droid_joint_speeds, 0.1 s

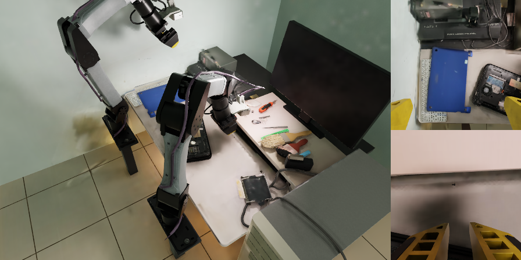R joints 32 104 76 -51 12 36, 332 -65 72, 25 -9 -96, -9 -99 7, 21. L joints 12 77 97 -82 6 10, 280 271 303, 48 -1 -88, 0 -100 1, 94. Camera -123 -568 787, 36 58 -73, 84 -53 -1

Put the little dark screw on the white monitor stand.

[-0.01, 0.04, -0.11, 0.16, 0.00, -0.05, 0.79, 0.00, 0.00, 0.00, 0.00, 0.00, 0.00, 0.00]
